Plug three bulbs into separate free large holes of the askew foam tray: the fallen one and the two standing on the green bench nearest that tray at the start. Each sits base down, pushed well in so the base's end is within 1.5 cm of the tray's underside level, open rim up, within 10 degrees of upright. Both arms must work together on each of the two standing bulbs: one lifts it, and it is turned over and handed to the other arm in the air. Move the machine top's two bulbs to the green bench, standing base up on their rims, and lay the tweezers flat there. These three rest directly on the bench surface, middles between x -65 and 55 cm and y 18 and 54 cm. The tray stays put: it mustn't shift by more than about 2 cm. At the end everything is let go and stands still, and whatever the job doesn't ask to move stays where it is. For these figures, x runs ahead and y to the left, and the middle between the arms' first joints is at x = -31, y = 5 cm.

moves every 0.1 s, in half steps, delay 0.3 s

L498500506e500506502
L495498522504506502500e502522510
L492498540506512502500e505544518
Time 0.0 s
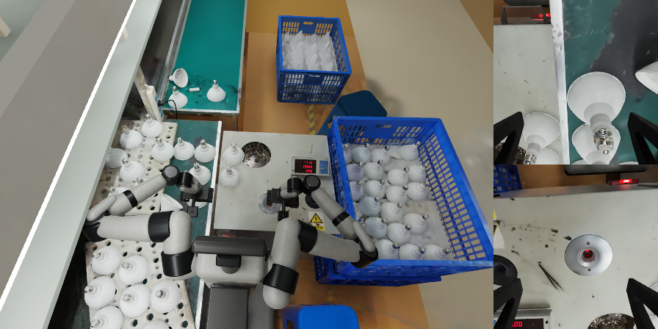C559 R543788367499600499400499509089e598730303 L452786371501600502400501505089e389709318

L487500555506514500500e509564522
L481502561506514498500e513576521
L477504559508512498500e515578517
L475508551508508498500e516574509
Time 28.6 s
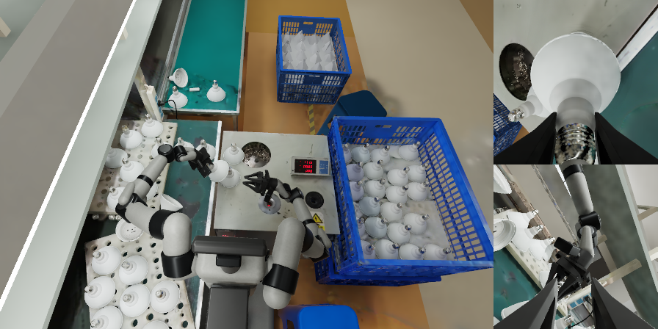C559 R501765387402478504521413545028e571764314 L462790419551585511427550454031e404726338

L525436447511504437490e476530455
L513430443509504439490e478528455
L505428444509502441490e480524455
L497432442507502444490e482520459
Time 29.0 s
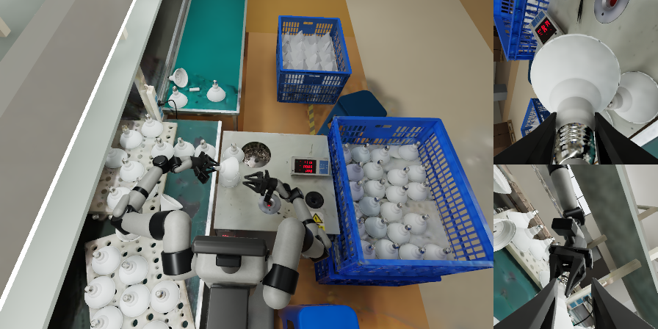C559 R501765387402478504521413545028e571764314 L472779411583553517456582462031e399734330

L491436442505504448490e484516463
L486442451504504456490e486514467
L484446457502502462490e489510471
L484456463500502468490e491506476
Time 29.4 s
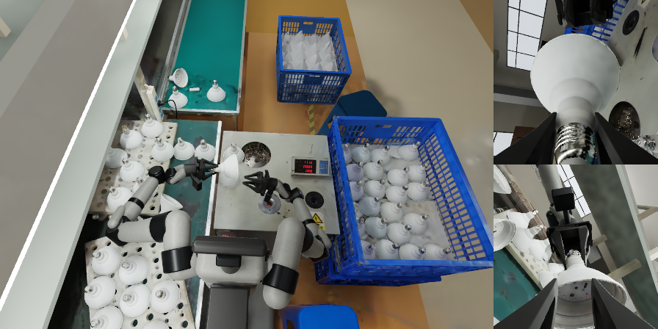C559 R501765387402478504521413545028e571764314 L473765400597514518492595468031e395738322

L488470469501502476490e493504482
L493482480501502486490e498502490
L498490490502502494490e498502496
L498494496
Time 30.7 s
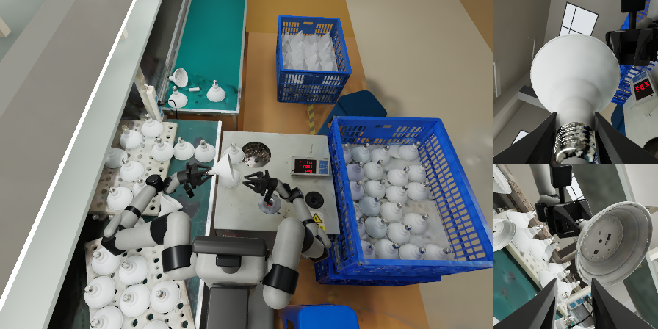C559 R501765387402478504521413545028e570764314 L469753391597485516520593470031e392740315

R454486504498498500500
R438482505
R438484505500498500500 Le506518494
R448490503 Le506520494
R456492500
R476496499498500500471 L504502500
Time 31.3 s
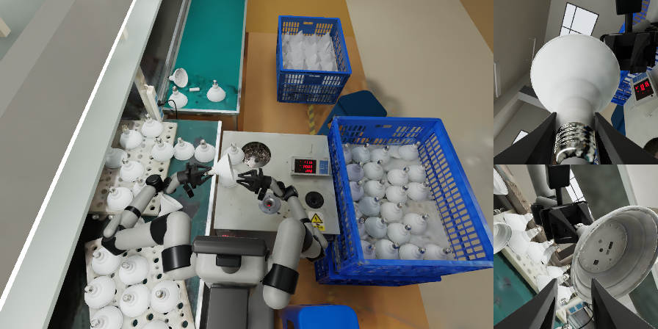C559 R493763388402479503521413544028e567766314 L469753391598485516519594470031e392740315

R490500499498498500471
R498502500498500500485
R498504500498500498495
R500502500498500498495
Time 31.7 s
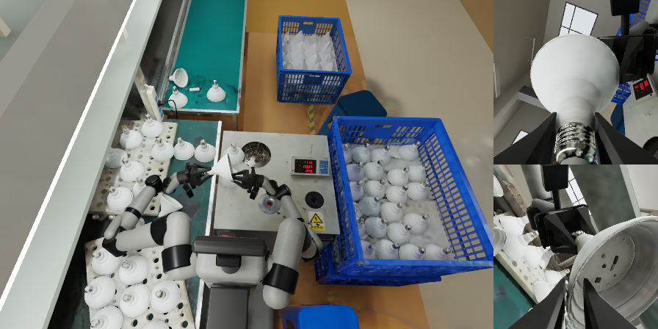C559 R486761388402478502521413544010e564769315 L469753391598485516519594470031e393742314

R500502502498500500495
L500502498500500500530
L500500498500500500530
L500500500500500500521
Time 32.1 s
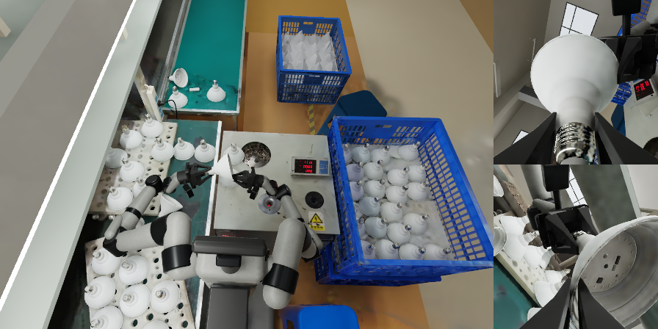C559 R486761388402478503520413544006e564769315 L469753391598485516520593470031e393742314

L500498502500500500505
hold
hold
hold
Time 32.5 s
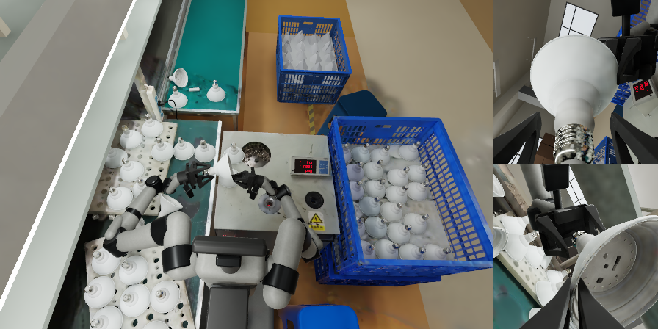C559 R486761388402479503520413545006e564769315 L469754391598485516519593470059e393743314

R514496501 L470504496
R526494503 L441510491
R534496506 L423514492
R526498493509492488495 L444518493
R517502477517484477495 L466512496e499508490
R515500471523482473495 L482506499e502512492
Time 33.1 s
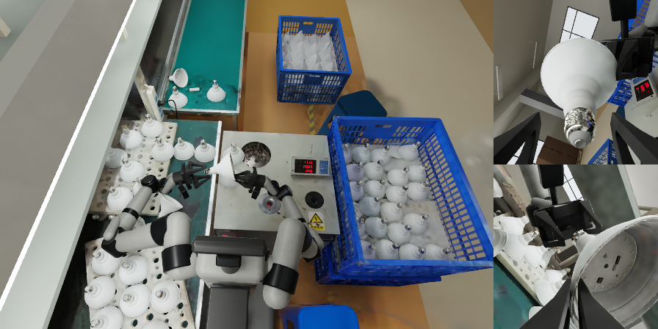C559 R489761389403478503521414546006e566767315 L463753389598484515520594471060e392742313

R513500473521482473495 L492504500
R513504471521482471495 L500504498
R512502469523480473495
R514502469523480473495
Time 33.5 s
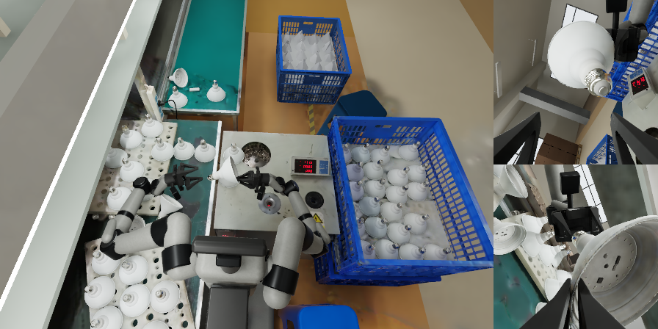C559 R493762385401492493505408538006e571761318 L456754389598485515519594471060e391742312

R513506471521482473495
R513504473521484475495
R511502475517484477495
R507502480515486481495
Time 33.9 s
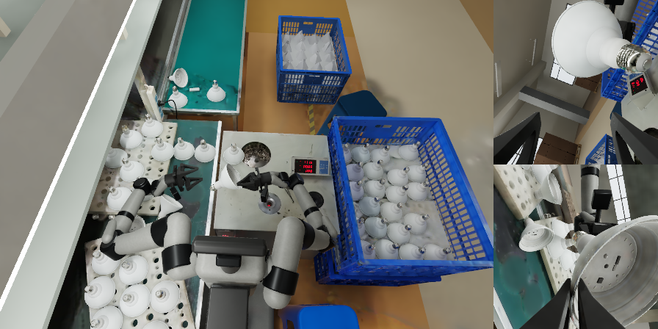C559 R495763380403512480483405525006e576754321 L456755389598484516520593470060e391742311

R505498490509492490495
R504498492508494492495
R505502488507494490495
R505500486509492490495
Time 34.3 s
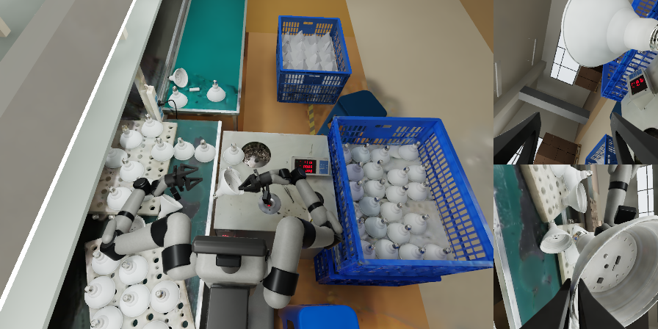C559 R496764376407527474469406513006e579749323 L456755389598484516520593470060e391742311

R505500488509492490495
R505502488509492490495
R503500490508492492495
R502500494506496494495
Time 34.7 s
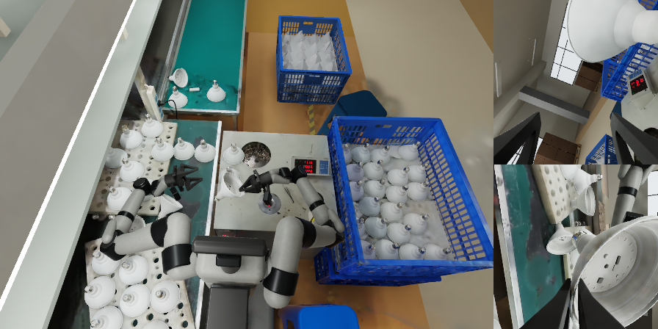C559 R497764374410533472463407508006e580746323 L456755389598484516520593470060e391742311

hold
hold
hold
hold
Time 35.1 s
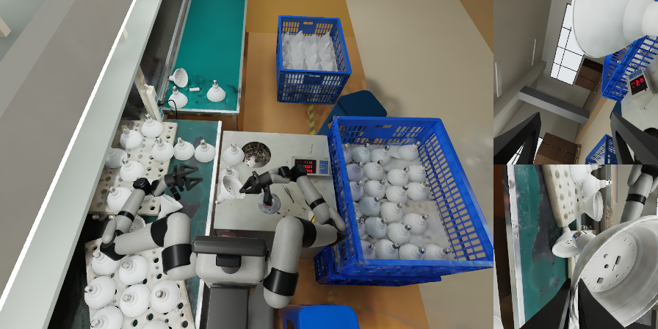C559 R498764372413538470459409503006e581745324 L456755389598484516520593470060e391742311

hold
hold
hold
hold
R492504496498498498495e496502504
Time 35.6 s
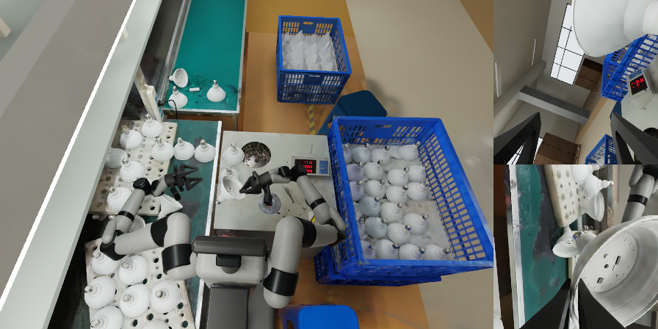C559 R498764372413539470458409502006e581744324 L456755389598484516520593470060e391742311

R467514488498494494495e489504511
R430526471495488488495e475510519
R396530453499482484495e461514530
R373530436503478480495e452514536
R364530419507474476495e442510541
R361528403513472471495e434506545
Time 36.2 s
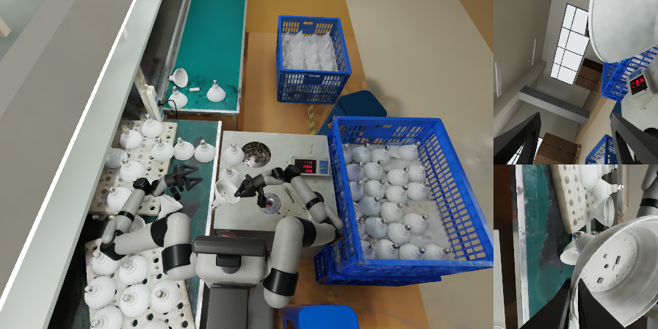C559 R490769368418545465451413503006e578745326 L456755389598484516520593470060e391742311

R366524389521470473495e428502546
R380518380527470475495e424498544
R398514379531472476495e424492540
R416508382535474480495e426488538
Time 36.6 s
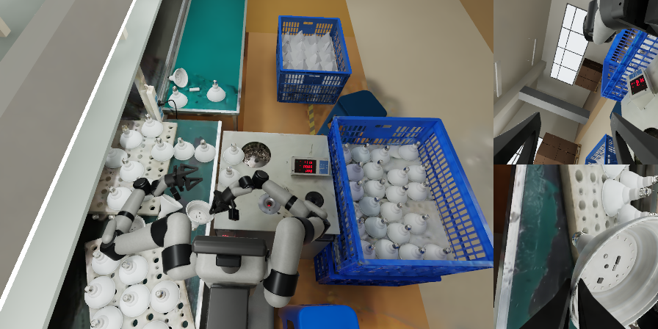C559 R463778350436562455435425488006e567747333 L456755388598484516520593470060e391742311

R434506391535476486495e429486532
R453502404532478490495e437484525
R470502421528484493495e449486521
R479498443522488497495e461488514
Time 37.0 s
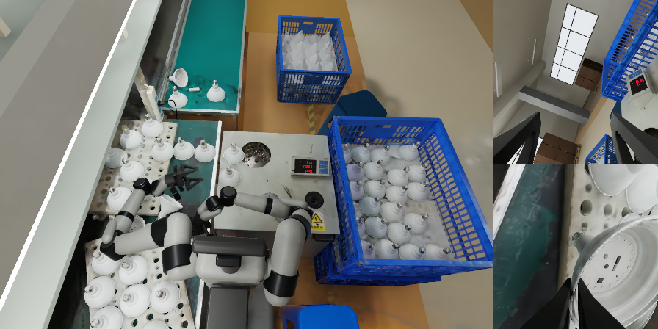C559 R444782326457581461428443461006e553746341 L456755389598484516520593470060e391742311

R488498465512492499495e476492509
R493500488506496500495e488496505
R498500496
hold
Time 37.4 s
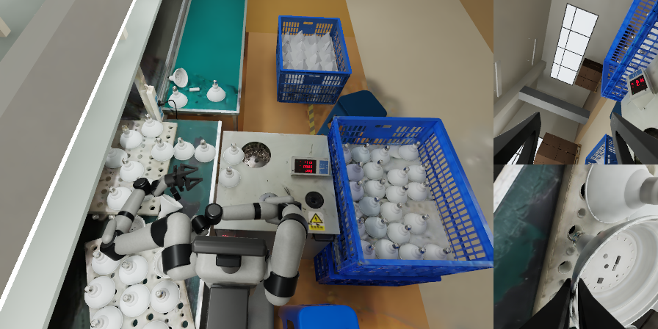C559 R439783311464589471430454445006e544744344 L456755389598484516520593470060e391742311

hold
hold
hold
hold
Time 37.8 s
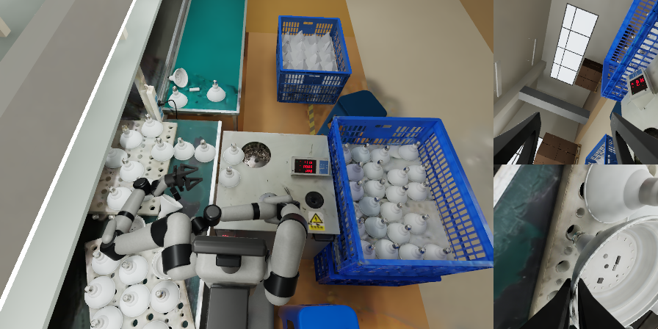C559 R438783311464589472430455444006e543744344 L456755389598484516520593470060e391742311

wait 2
L506508506500500504500e502500506
L523528517499502516500e509502518
L548560532498504530500e518506533
L569578549500506544500e529506553
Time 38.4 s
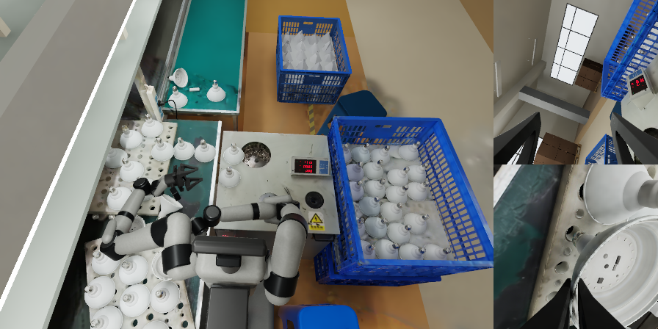C559 R438783310465589472431455444006e543744344 L456755388598485516519593470060e392742312

L587594556503508558500e539500568
L599602559505514568500e548490582
L601606555506520580500e559478595
L591602556512522589500e569462599
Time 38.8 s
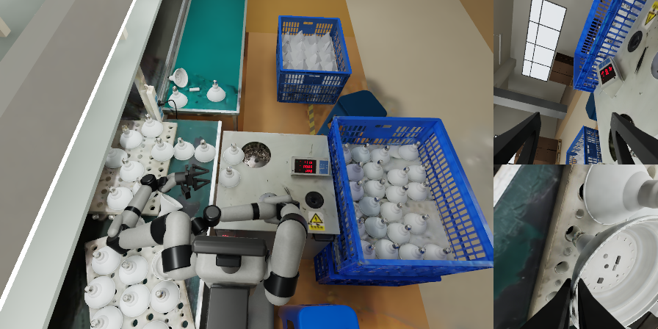C559 R438783310465589472431455444006e543744344 L466771394599511512493594467060e396743319

L571584561521524593500e575448596
L541564566527524597500e581436590
L514536575533520594500e580430576
L492506582538518586500e575428562
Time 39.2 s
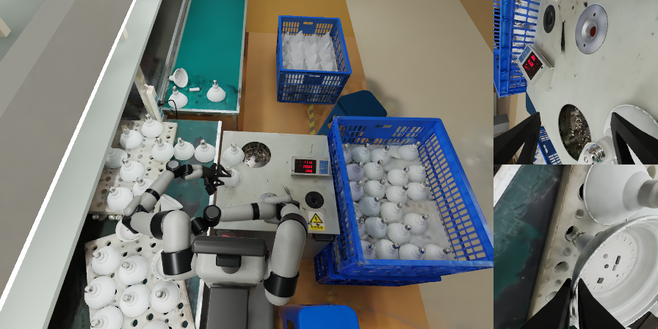C559 R438783310465589472431455444006e543744344 L484796403576565501437573476060e407739336

L482484581538512574500e564434545
L479472567531508559500e552446531
L490474543520506535500e533466518
L495486522509502514500e514484507
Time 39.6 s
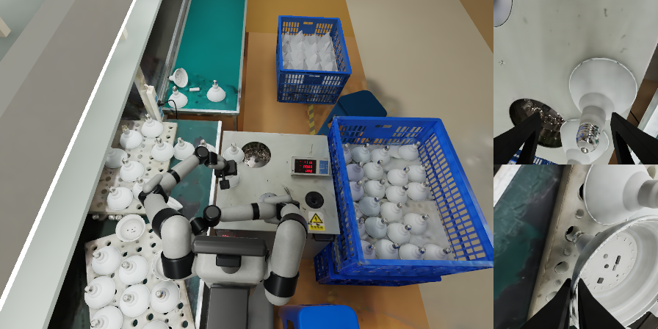C559 R438783310465589472431455444006e543744344 L485805416521597512402521498060e422727350

L496498508
L496502502
hold
hold
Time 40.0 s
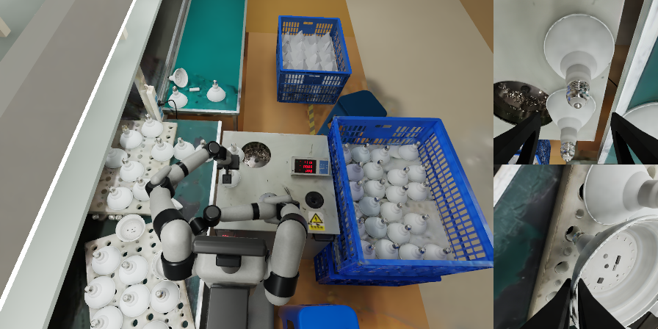C559 R438783310465589472431455444006e543744344 L483801424501597524400501502060e428720354

R502508502500502500495 L498530506
R502516502 L499560510
R502518500500504498495 L504568504
R502518500 L510568503
R500516498 L511564513
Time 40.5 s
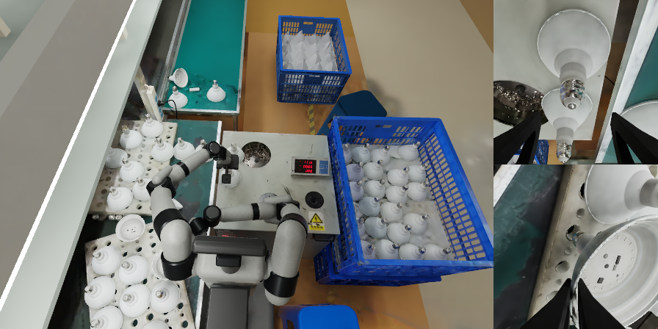C559 R438784310465590473431456443006e543744344 L481804426499597525400498502060e430722354

R500512498 L510546509
R500510498 L512522497498502496460
R500512496 L512504495500502496460
R500518498 L504498500500500498474
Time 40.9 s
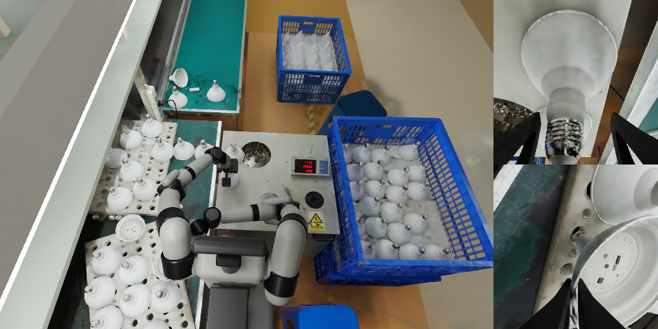C559 R438787311465590475429457444006e543744344 L481818428498597525400498501060e436728355

R500520496 L500498500500500498489
R498522496 L502498500500500498489
R498528496 L502498500500500500489
R500536500 L504468500
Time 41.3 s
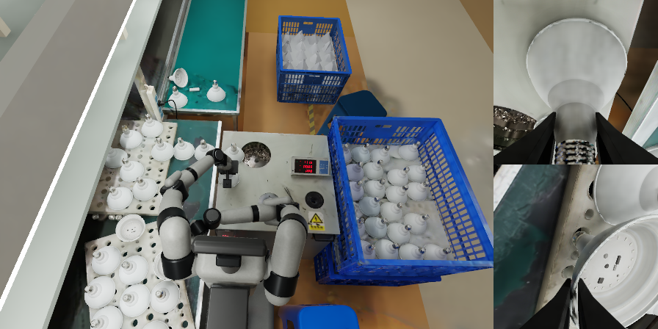C559 R438789311465590475429457444006e543745343 L482820427499597524400499501032e438730355

R500536500 L504438498
R500526500 L498442502
R500516500 L490442506
R502514500 L492446500
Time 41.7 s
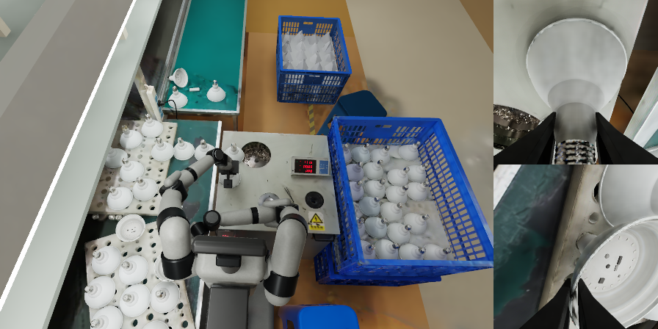C559 R438794310465590474429456445006e542747342 L484817426501597523400500501032e437729355

R502506500 L496448498
R502506500 L496464502
R502506500 L496474500
R502506500 L496476496
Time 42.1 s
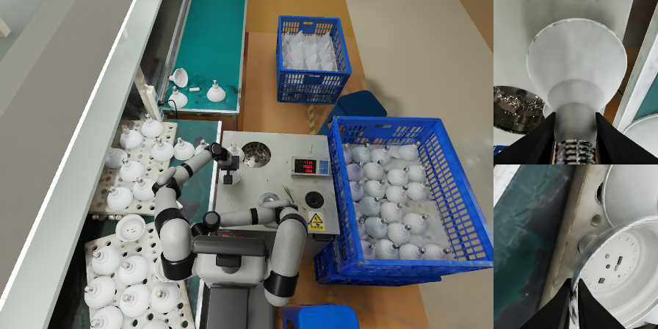C559 R437796310465590474430456444006e542748342 L484806426501597523400501501032e432724355

R502504500 L496474496
R502504500 L498472500
R502504500 L496480500
R502504500 L498486498
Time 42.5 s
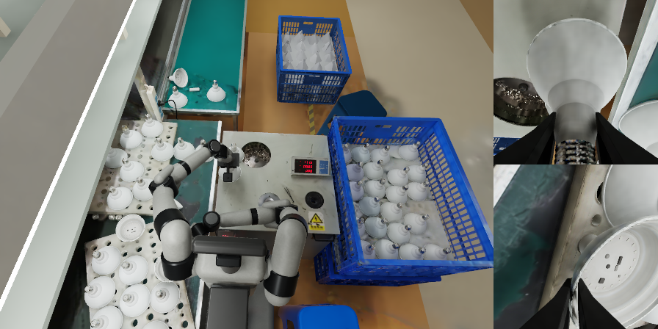C559 R437796310465590474430456444006e542748342 L484801426501597524400500501032e431721355

R502504500 L496486498
R500504500 L498486498
R502504500 L498486498
R502504500 L498488498
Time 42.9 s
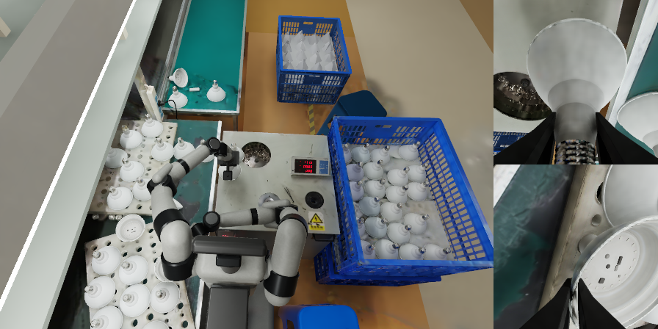C559 R437796310465590474430456444006e542748342 L484797427501597524400500501032e430719355

R502504500 L498490498
R500504500 L496494498
R502504500 L498496498
R502504500
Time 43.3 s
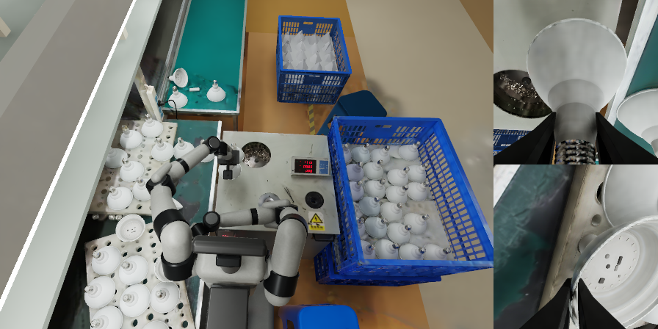C559 R437796310465590474430456444006e542748342 L484795427501597524400500501032e429717354

R502504500
R502504500
R502504500
R502504500
R502504500
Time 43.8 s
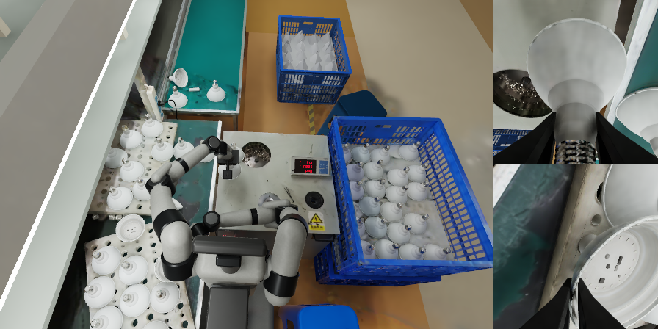C559 R437796310465590474430456444006e542748342 L484795426500597524400500501032e429717354

R502504500
R502504500
R502504500
R502504500
R500504500
R502504500 L490500502500498498490e494504498
R502504500 L466500506498494494490e478514491
R502504500 L428500510496486492490e457528482
R502504500 L387502514496480494490e438538471
R502504500 L352510507496478496490e428544462
R502504500 L330510501498476500490e425542452
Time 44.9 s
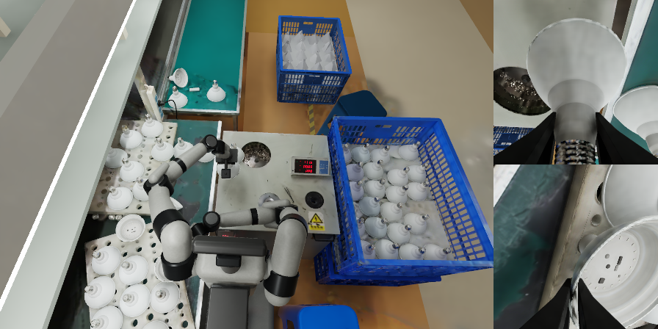C559 R437796310465590474430456444006e542748342 L480793427502597524400503499032e426718353

R500504500 L319508493498476506490e429534449
R502504500 L331506486499480510490e441526451
R502504500 L365506483501486510490e456520460
R502504500 L417506486500492508490e473512473
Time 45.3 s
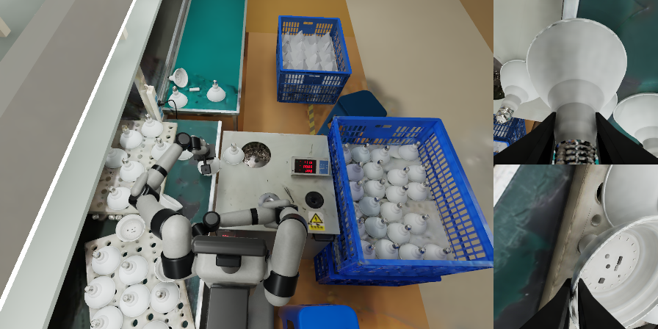C559 R437796310465590474430456444006e542748342 L452791430502597523401505485032e413725346

R502504500 L465508490e489508489
R502504500 L494504496
R502504500 L502502500
R502504500
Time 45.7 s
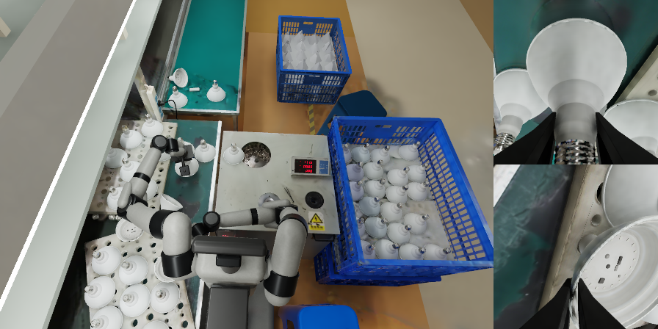C559 R437796310465590474430456444006e542748342 L428791428494597523403499476032e404728339

R502504500
R502504500
R502504500
R502504500
R502504500
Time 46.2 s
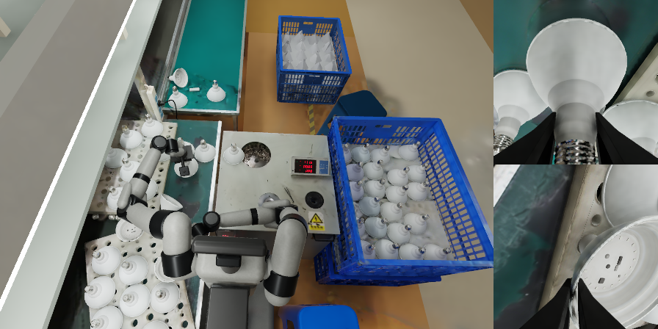C559 R437796310465590474430456444006e542748342 L428791427493597523403499476032e404728339

R502504500
R502504500
R502504500
R502504500
R502504500
R502504500 L500530502
R502504500 L500560502
R502504500 L506580496
R502504500 L503564490
R502504500 L504534496
R500502500498500500525 L504508502500500498529
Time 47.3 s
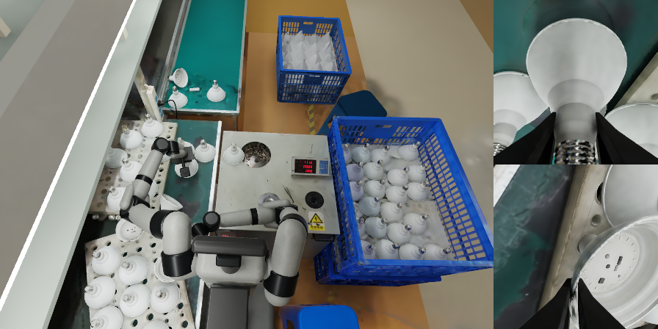C559 R437796310465590474430456444006e542748342 L428797428492597525403498476032e406732339

R500500500498500500525 L502498504500500498529
R512454509500500500519 L502472496500500498521
R523402517 L503448490500500498505
R515420517 L498448490
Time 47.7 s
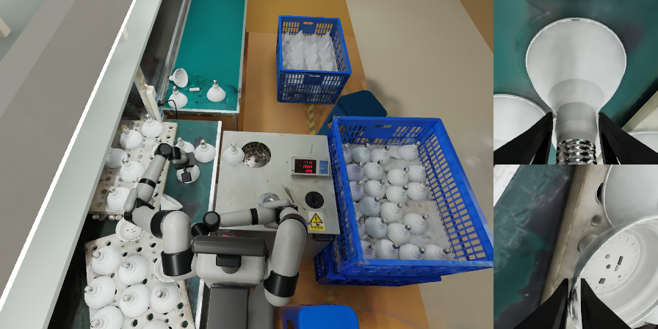C559 R437796310465590474429456445019e542747342 L428805427493597523403499476047e407736339

R506474510 L492464496
R508504498 L496482492
L498490492
L498490494
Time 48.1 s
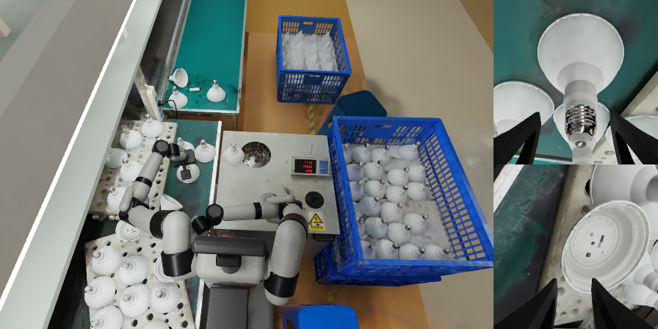C559 R440784312464589474430455444029e545743344 L429796426495597524403501476060e404732338

L500490494
L500490494
L498488496
L498488496
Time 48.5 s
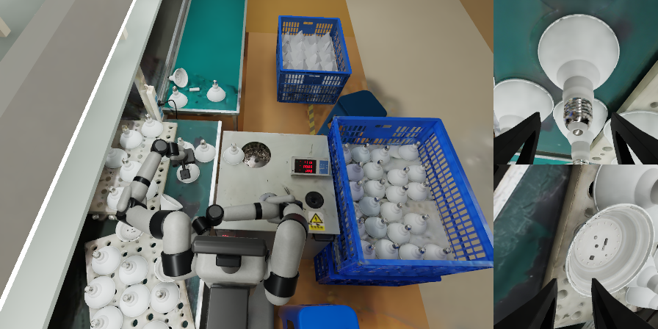C559 R440785312464590474430456444029e545743344 L429794425495597523403501476060e403730337

L500494498
L500498498
hold
hold
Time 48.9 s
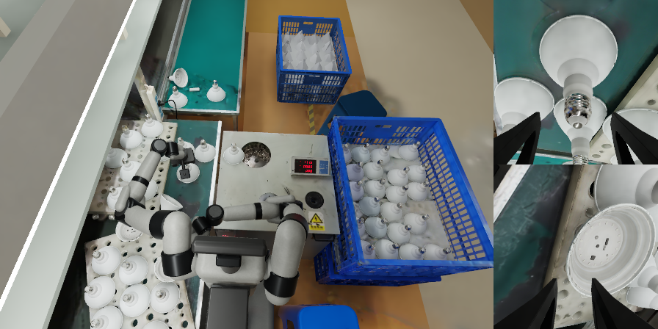C559 R441785312465590474430456444029e545743344 L429792424495597523403501476060e402729336

hold
L502490510500492496500e502494504
L510462540503474484500e511486515
L520424573504454468500e521474529
L530400589502444456500e532466538
L534388588500442452500e534462540
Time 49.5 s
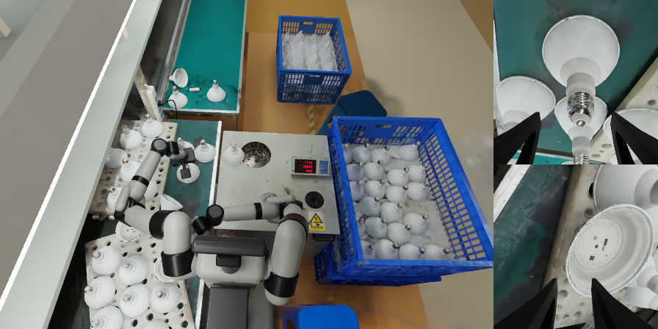C559 R441785312465590474430456444029e545743344 L430791425496597523404503472060e403728337

L532400571498452456500e532464534
L524438541497470470500e523476523
L511476517497488488500e511490511
L504500504
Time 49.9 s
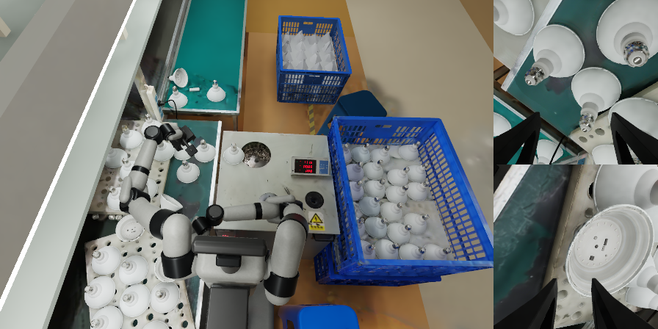C559 R441785312465590474430456444029e545743344 L435772441515596525426528439060e408722343

L500506498
hold
hold
hold
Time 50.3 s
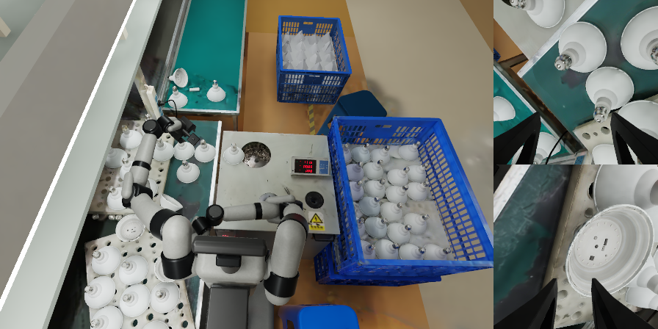C559 R441785312465590474430456444029e545743344 L437766445521594526435534432060e410719346

R489500517494510500500e498506498
R461498558478536499500e492520494
R432498618456568496500e483538487
R424506666432594493500e475554481
R439516687412606492500e471562473
R470544692397610491500e468566468
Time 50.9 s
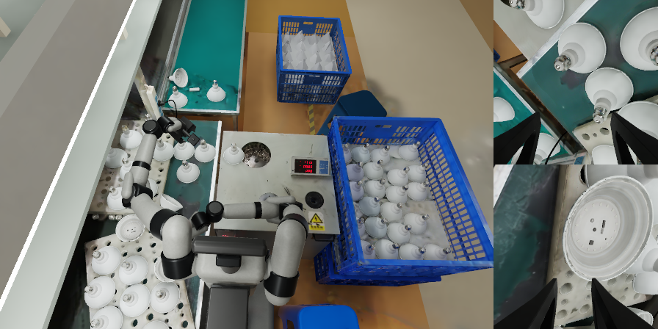C559 R436784320461587471421452463029e545746343 L437766445522594526435533432060e410719346

R503568670389602492500e470562463
R524584625394586493500e472554463
R528580577410564497500e478542469
R516550533442538501500e483526479
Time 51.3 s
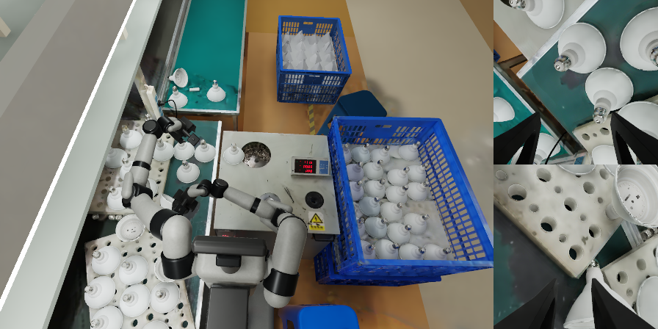C559 R427788361437566459426464556029e540756339 L437766445522594526435533432060e410719346

R500516508478514503500e492512490
R492496500
R492494502
R496498502
